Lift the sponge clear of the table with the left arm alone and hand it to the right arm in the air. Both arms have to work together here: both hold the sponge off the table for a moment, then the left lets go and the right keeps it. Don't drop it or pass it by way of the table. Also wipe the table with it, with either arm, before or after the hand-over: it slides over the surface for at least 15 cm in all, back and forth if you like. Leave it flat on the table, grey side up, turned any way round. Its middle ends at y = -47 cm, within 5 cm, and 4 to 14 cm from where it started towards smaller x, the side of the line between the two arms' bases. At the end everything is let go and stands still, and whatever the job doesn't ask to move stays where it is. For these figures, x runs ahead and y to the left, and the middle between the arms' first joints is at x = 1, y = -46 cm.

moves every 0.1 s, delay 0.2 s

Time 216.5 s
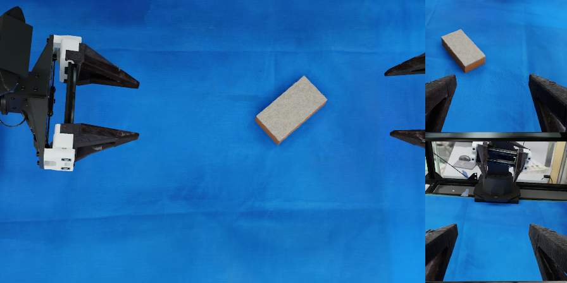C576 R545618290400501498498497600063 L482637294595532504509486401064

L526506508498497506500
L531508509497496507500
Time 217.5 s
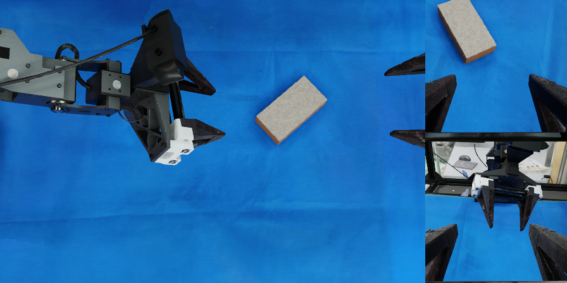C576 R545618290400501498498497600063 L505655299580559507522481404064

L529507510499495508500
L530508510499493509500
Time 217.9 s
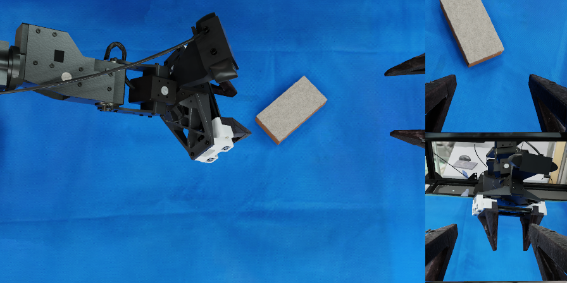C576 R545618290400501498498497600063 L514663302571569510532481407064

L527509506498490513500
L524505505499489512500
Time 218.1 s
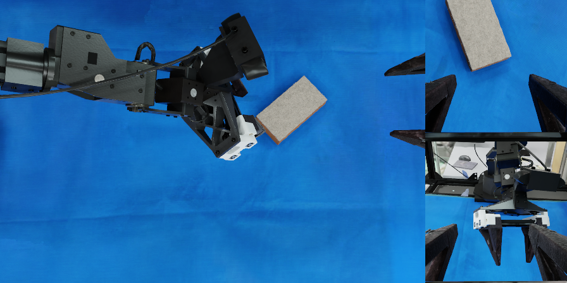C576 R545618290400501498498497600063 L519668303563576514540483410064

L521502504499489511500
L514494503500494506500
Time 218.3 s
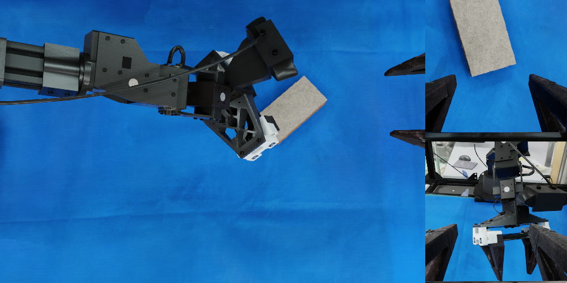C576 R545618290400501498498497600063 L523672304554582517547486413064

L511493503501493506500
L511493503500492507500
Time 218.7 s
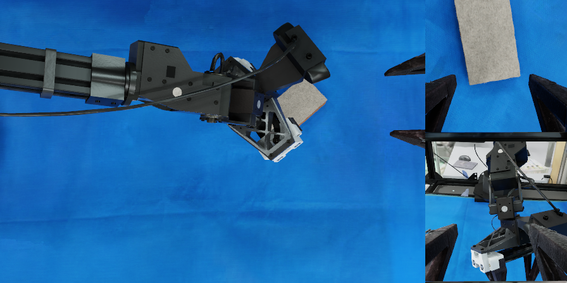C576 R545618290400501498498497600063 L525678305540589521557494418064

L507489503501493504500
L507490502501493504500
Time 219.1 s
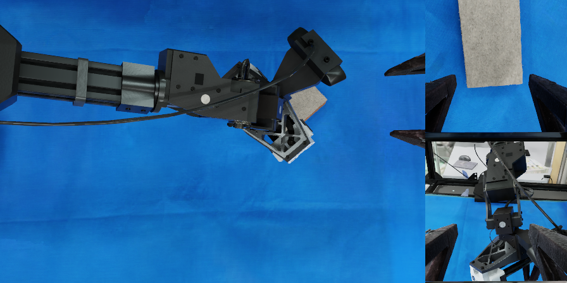C576 R545618290400501498498497600063 L526681305529593524564500423064

L505487503
L505487502500499497500
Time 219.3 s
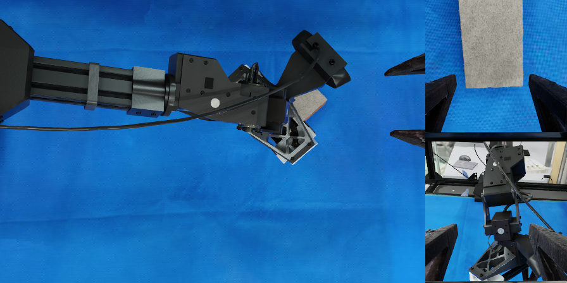C576 R545618290400501498498497600063 L526682305526593524564502423064

L505485502500499497500
L506482502500499496500
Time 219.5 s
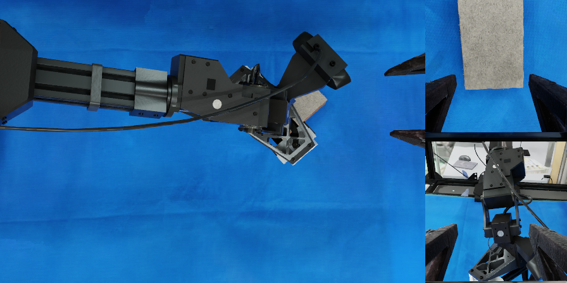C576 R545618290400501498498497600063 L526683305526594524564502423064

L506481503501499496500
L506480502501499496500
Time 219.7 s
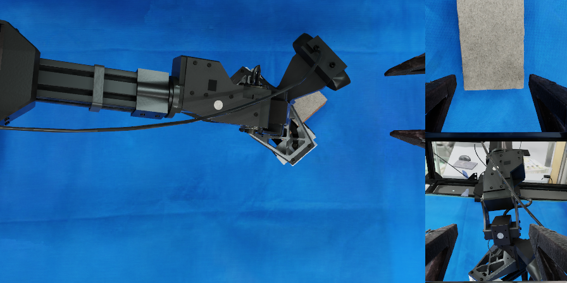C576 R545618290400501498498497600063 L526684305525594524564502424064

L505480503501499496500
L504483502500500496500
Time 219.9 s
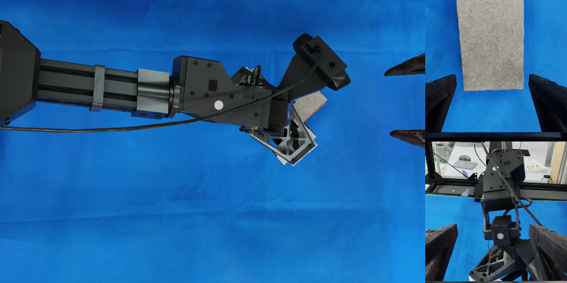C576 R545618290400501498498497600063 L526683305526594524565502424064

L504484502500500496500
L503486501500500497500
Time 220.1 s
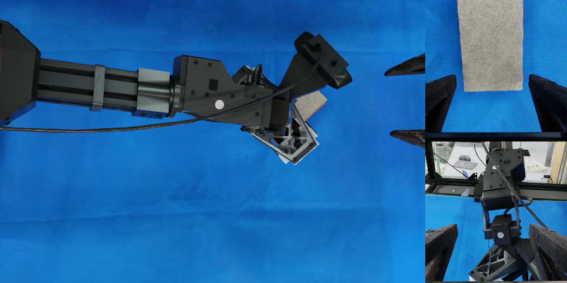C576 R545618290400501498498497600063 L527683305526593524565502424064

L502490500
L501494500
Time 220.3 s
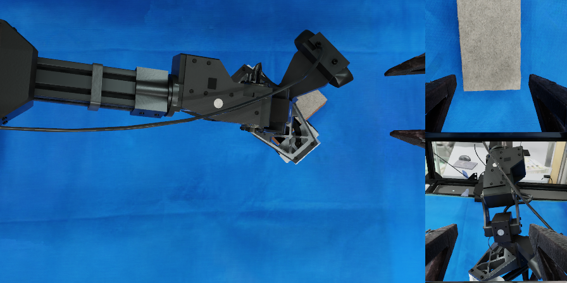C576 R545618290400501498498497600063 L527681305528593524565501424064

L500497500
hold
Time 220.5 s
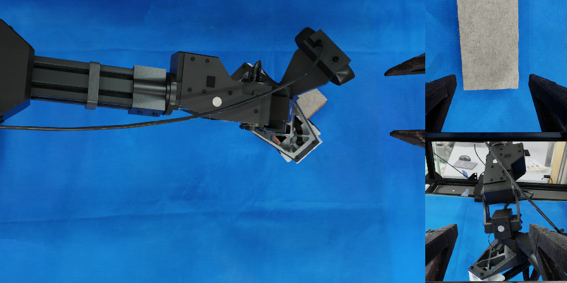C576 R545618290400501498498497600063 L528680305528593524565500424064

hold
hold
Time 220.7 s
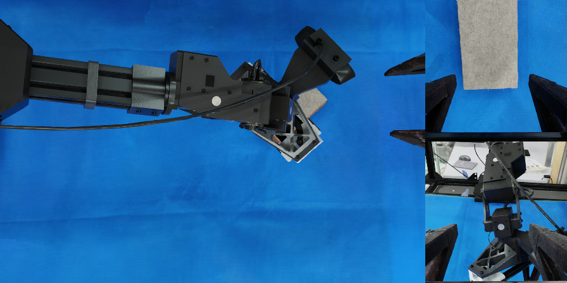C576 R545618290400501498498497600063 L528679305529593524565500424064

hold
L499505501500499501500
L498508503501497501500
L498513503501498502500
L498518502
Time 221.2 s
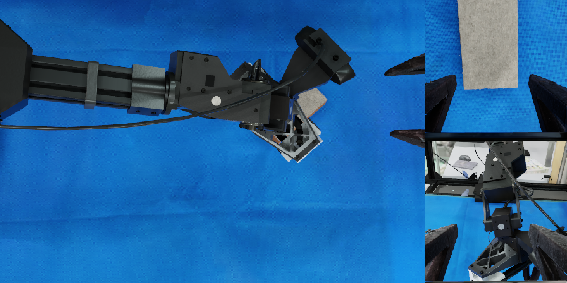C576 R545618290400501498498497600063 L528679306528593525566500425064

L499522501501499503500
L498529501501499504500
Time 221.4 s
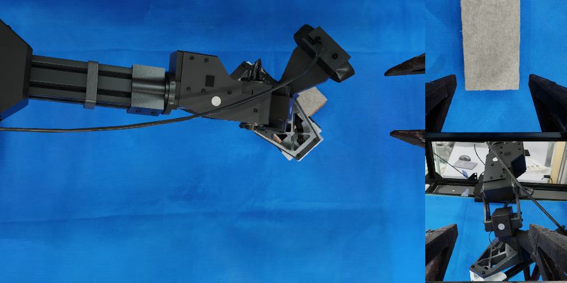C576 R545618290400501498498497600063 L528679306529592525566500425064

L498533501500499505500
L498535501500500505500
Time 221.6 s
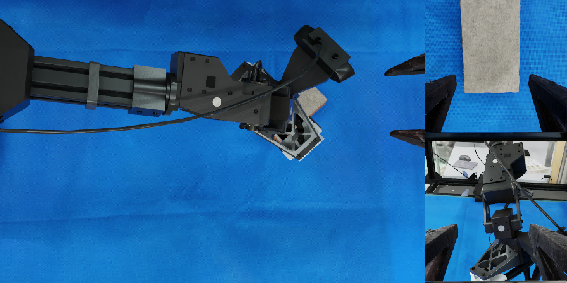C576 R545618290400501498498497600063 L528681306528592526567501426064

L498533500500500504500
L498530500500500503500
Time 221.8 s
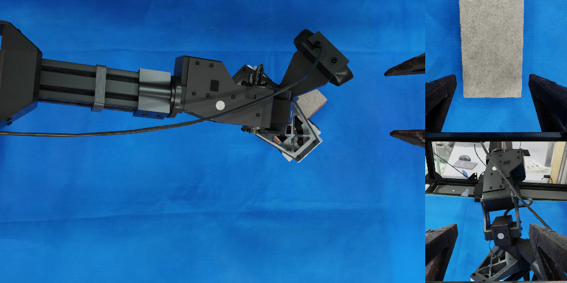C576 R545618290400501498498497600063 L528685306527593526567502426064

L497523500500499503500
L496520500500500503500
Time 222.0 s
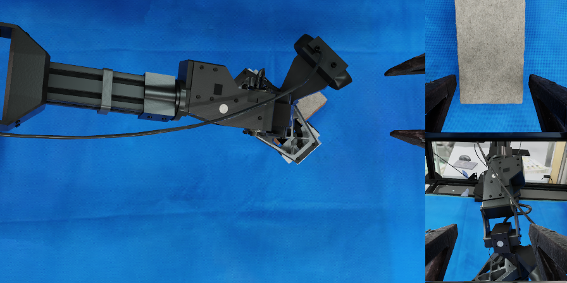C576 R545618290400501498498497600063 L529687306527593526567502426064

L495517500500500503484
L495517500500500504484
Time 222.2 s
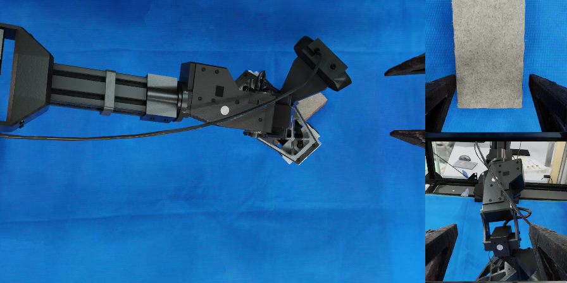C576 R545618290400501498498497600063 L529688306527593526567501426064

L494517500500500504491
L495517500500500504500
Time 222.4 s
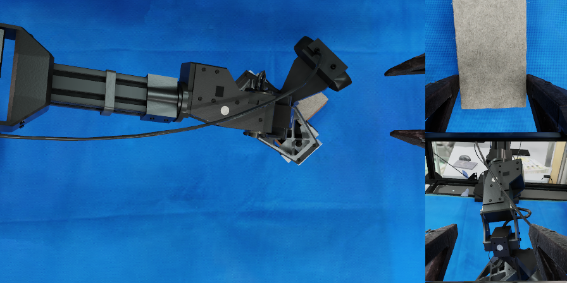C576 R545618290400501498498497600063 L529688306527593526567501426052

L495514500500500503500
L495512500
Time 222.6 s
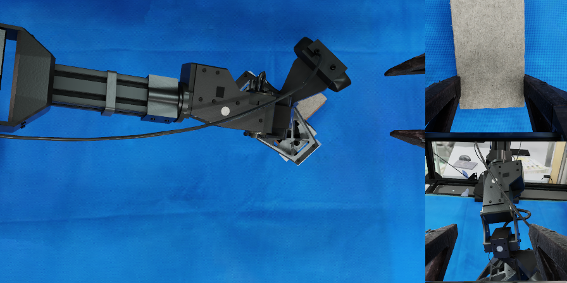C576 R545618290400501498498497600063 L529689306526593526567502426051

L495511500
L496511500
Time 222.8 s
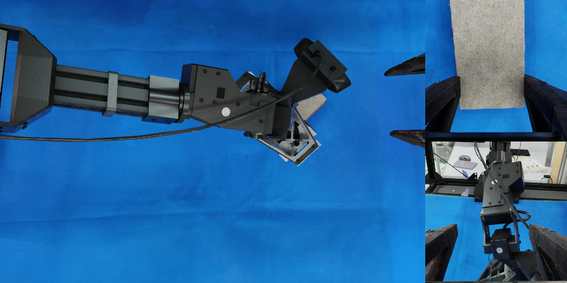C576 R545618290400501498498497600063 L529689306526593526567502426051

R503510503500501499500 L496511500
R506520505499502497500 L496510500
R508530509499503496500 L494506500500502503500
R509534512499505496500 L493501501500505504500
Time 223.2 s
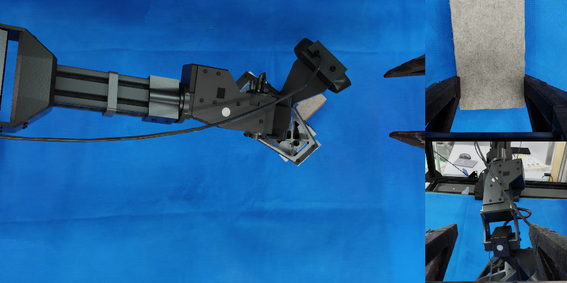C576 R546621290400504499498497600063 L529689306526593526567502426051

R508530511500505496500 L493500501499505504500
R507532511500504496500 L490494503499509505500
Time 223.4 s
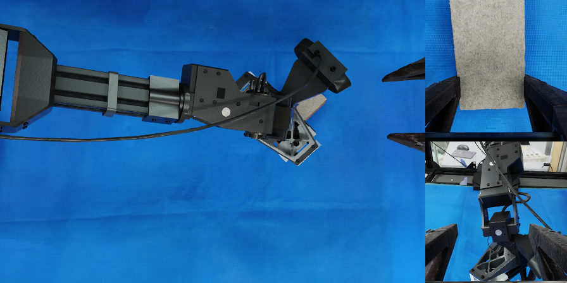C576 R547627292400506501501498600063 L529689306526593526565503424051

R507536512499505495500 L486488505499513505500
R506534512500505495500 L487487505498513505500
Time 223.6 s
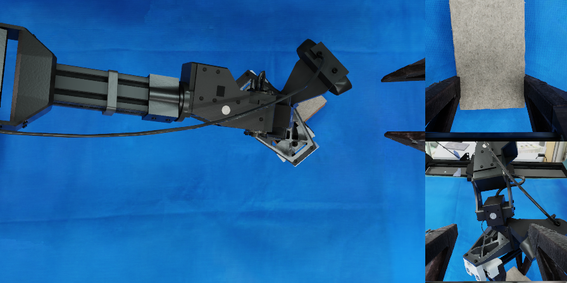C576 R548632293400509503502498600063 L528689306525594524561504421051

R505533512500505495500 L486482507498512504500
R503536514500505494500 L486478507498514503500
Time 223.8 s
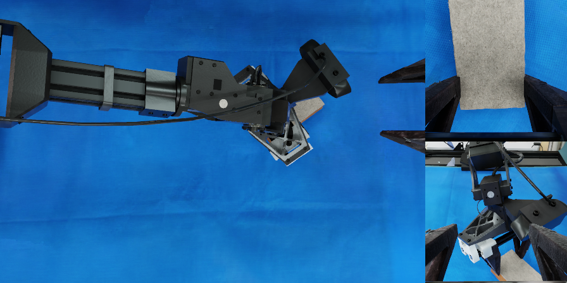C576 R549639296401512506506499600063 L525688307523595521553506415051

R503533513500505494500 L487477507499512502500
R499533514500505494500 L487475508498512501500
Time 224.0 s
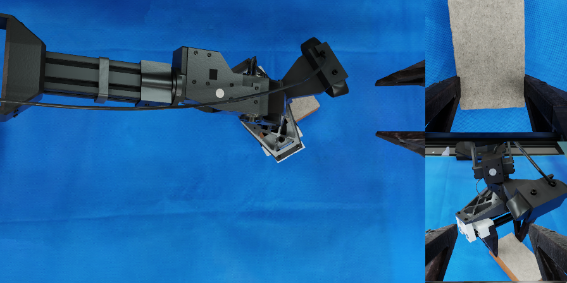C576 R550645298402516508508499600063 L522687308522596518545507411051

R496535514499505493500 L485474507498514502500
R496531514500504494500 L487475507498513502500
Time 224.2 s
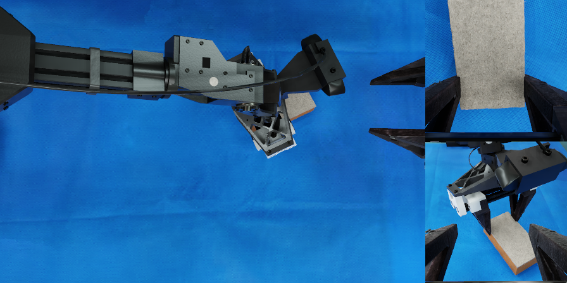C576 R549651299403520510510499599063 L520685308521597516537507407051

R490528515500504495500 L484473509498514502500
R485528517499504494500 L480472509498518503500
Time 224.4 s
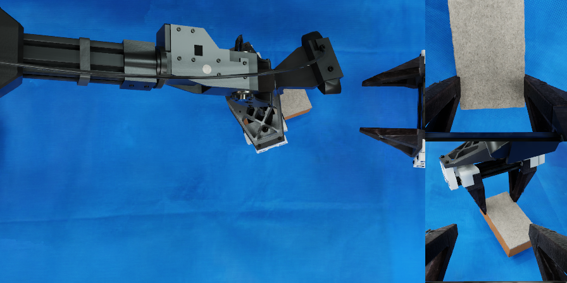C576 R548657302404524513513499599063 L518682310520597513528507404051

R477521516499504495500 L477469512498519503500
R473513515499504497500 L475470513498519504500
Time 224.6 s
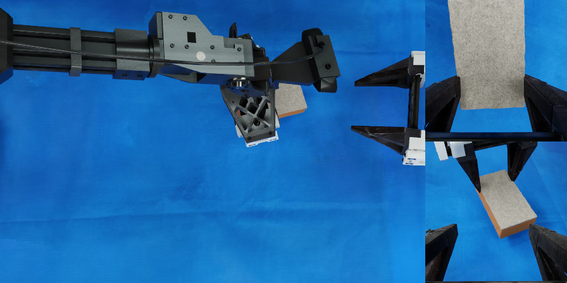C576 R546663304406529515515499599063 L514679311518598510516507402051

R474506512499503498500 L475470512498519503500
R478501509 L477473510498517503500
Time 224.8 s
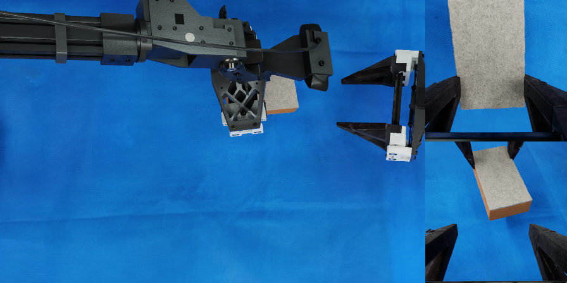C576 R541667307407533516517500598063 L510675313516598506503506400051

R483498506 L483477507498512502500
R485497506500502499500 L486482505498510502500
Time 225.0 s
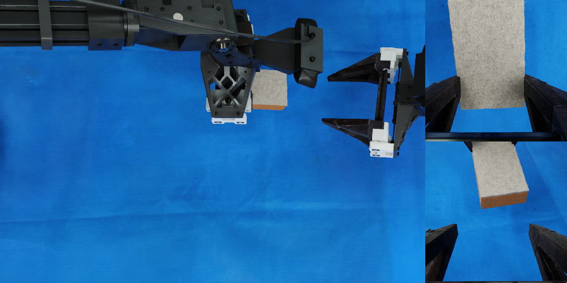C576 R537668308407534517518500598063 L506671315514599504491505401051

R485496505 L487484504498509501500
R488496504 L491485503499506500500
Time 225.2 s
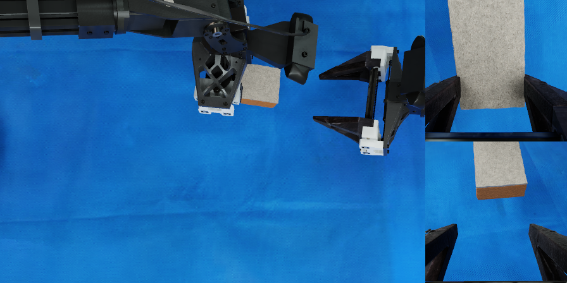C576 R535668309408535518519500598063 L503669316512599502484504401051

R489495502500500500500 L494488502
R489494501 L497492500
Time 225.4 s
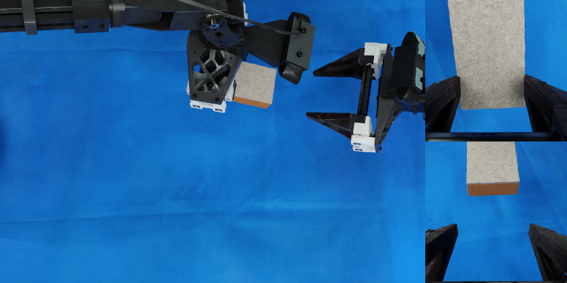C576 R533668311409536519520501598063 L502667317511599501479503402051

R490494501500500500500 L498492500
R493495501 L498493500
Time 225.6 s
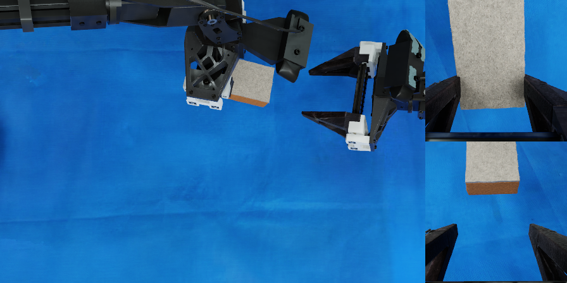C576 R531668311409537519521500598063 L501667317511599501479503402051

R493495501 L498493500
R491494500 L499494500
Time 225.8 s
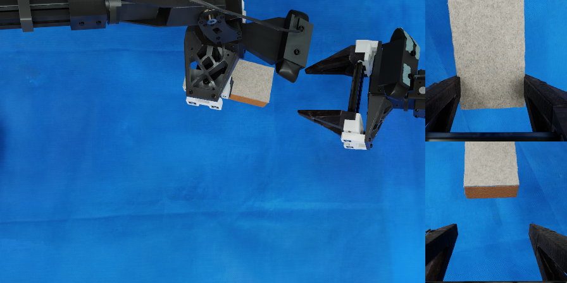C576 R530668311409537519521501598063 L501667317511599501479503402051

R491494500 L499497500
R494494499
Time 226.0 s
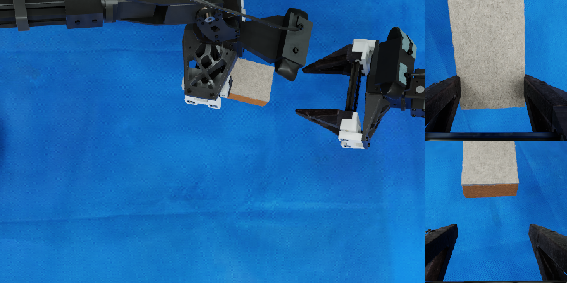C576 R529668312409538519521501598063 L501665317512599501479503402051

R496493500
R497494499
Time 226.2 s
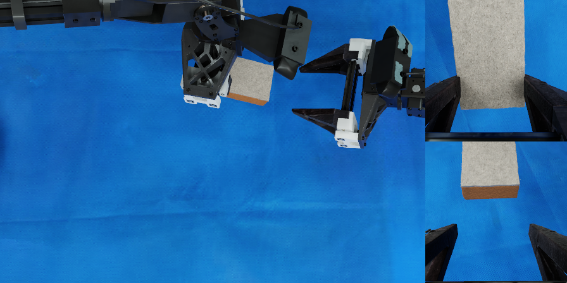C576 R528668312409538519521501598063 L501665317512599500479503402051

R497494499
R498494499
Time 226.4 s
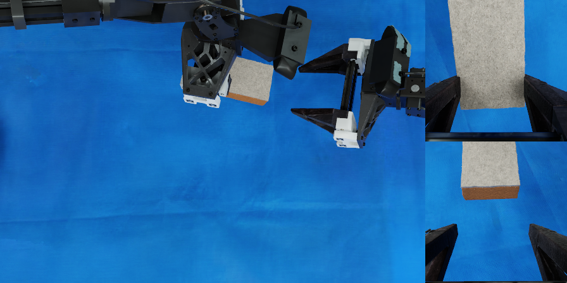C576 R528668312409538519521501598063 L501665317512599500479503402051

R498494499
R498495499
R498495500
R499495500
R500497500
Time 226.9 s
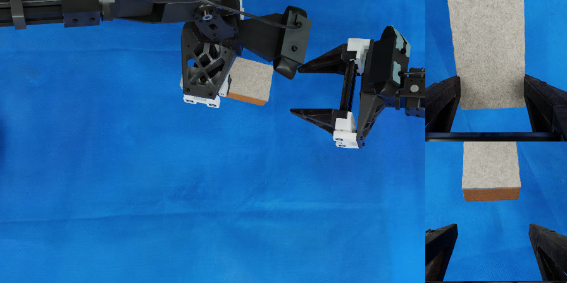C576 R528667312409537519521501598063 L501665317512599500479503402051

R499498500
hold
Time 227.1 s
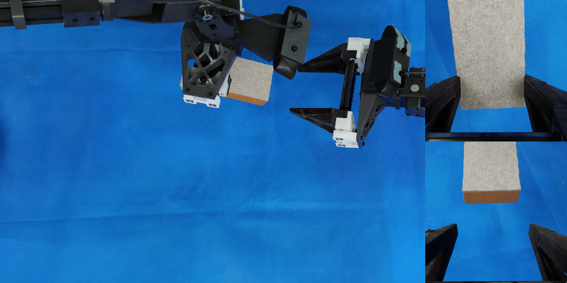C576 R527667312409537519521501598063 L501665317512599500479503402051

hold
hold
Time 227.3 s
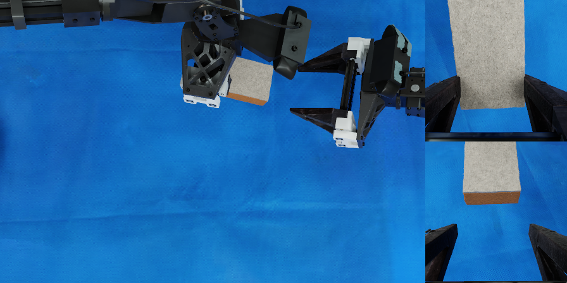C576 R527666312409536519521501598063 L501665317512599500479503402051

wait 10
R498501501501500499500
R496503502502500498500
R491504503
R489506502
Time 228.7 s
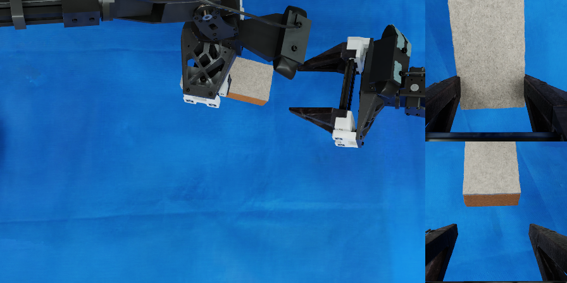C576 R527666312409536520521499598063 L501665317512599500479503402051

R488507502
R487507502
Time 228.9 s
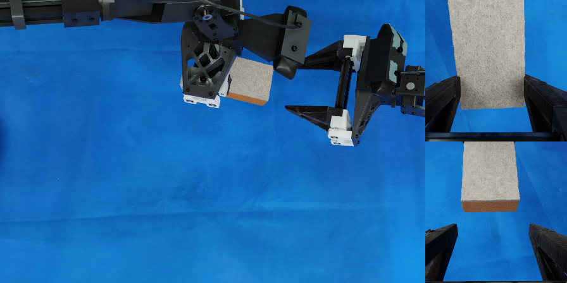C576 R525666312409536520521499598063 L501665317512599500479503402051

R486506502
R485506503
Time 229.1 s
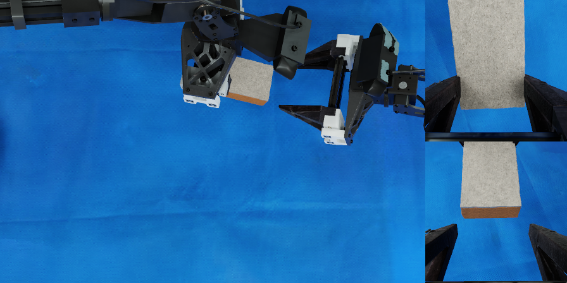C576 R522666313409536520521499598063 L501665317512599500479503402051

R484503503499499498500
R485504503
